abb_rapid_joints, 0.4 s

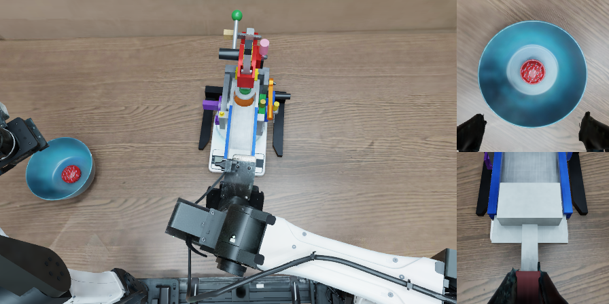R joints 71 92 72 -58 43 72, 220 12 194, 70 -7 -71, -12 -99 -2, 12. L joints 35 96 88 -67 0 0, 297 455 204, 21 15 -97, 57 -82 0, 64. Camera 65 26 792, 35 0 -94, -3 -100 -1
T_ROB_R: MoveAbsJ [71.2,91.8,72.3,-57.7,43.1,72.3], vmax, fine, tool0;
T_ROB_R: g_MoveTo 12.2;
T_ROB_L: MoveAbsJ [34.6,96.4,88.3,-67.3,-0.1,-0.5], vmax, fine, tool0;
T_ROB_L: g_MoveTo 64.0;

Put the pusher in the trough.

T_ROB_R: MoveAbsJ [68.9,92.1,72.6,-55.9,42.7,69.5], vmax, fine, tool0;
T_ROB_R: g_MoveTo 0.0;
T_ROB_L: g_MoveTo 63.6;
